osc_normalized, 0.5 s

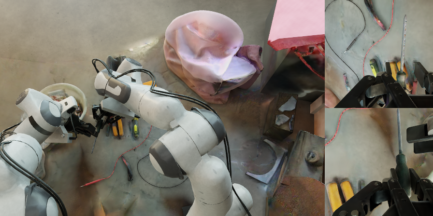R 461 114 146, -39 58 -72, 30 82 49, 24. L 417 148 166, -21 -48 -85, 34 78 -52, 41. Camera -10 -74 1315, 39 -8 -92, -20 -98 0

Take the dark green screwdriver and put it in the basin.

[0.000, 0.000, 0.000, 0.000, 0.000, 0.000, 0.79, -0.016, -0.039, -0.063, 0.002, -0.004, 0.006, 0.08]
